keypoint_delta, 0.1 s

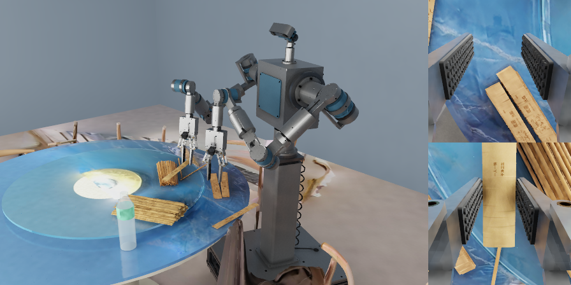R -130 757 1811, -6 99 -16, -92 0 40, 30. L 1 745 1592, -5 100 -7, -89 -1 45, 44. Camera 850, 0 34 94, 100 0 0

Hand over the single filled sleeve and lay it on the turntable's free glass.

R467503551485500499503500508 L562520479496500507494500486
